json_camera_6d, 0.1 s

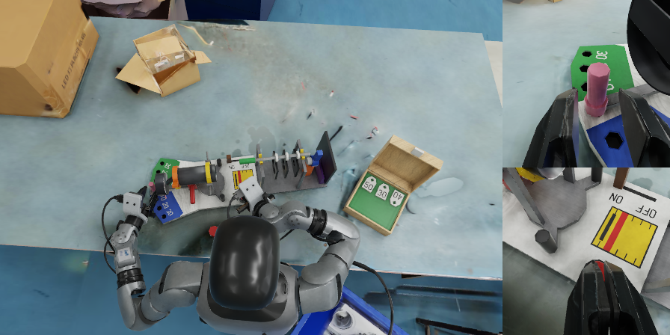R -19 79 947, -46 -30 84, 81 -54 24, 3. L -306 70 975, 21 -75 63, 98 21 -8, 30. Camera 983, 2 -38 -92
{"right": {"position": [-0.019, 0.079, 0.947], "rotation": [-0.380, -0.786, -0.487, 0.805, -0.540, 0.244], "gripper": 0.003}, "left": {"position": [-0.306, 0.070, 0.975], "rotation": [0.073, -0.629, -0.774, 0.975, 0.208, -0.076], "gripper": 0.030}}

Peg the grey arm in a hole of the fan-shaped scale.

{"right": {"position": [-0.019, 0.079, 0.947], "rotation": [-0.380, -0.787, -0.486, 0.806, -0.540, 0.244], "gripper": 0.003}, "left": {"position": [-0.306, 0.064, 0.982], "rotation": [0.082, -0.638, -0.765, 0.975, 0.211, -0.071], "gripper": 0.028}}
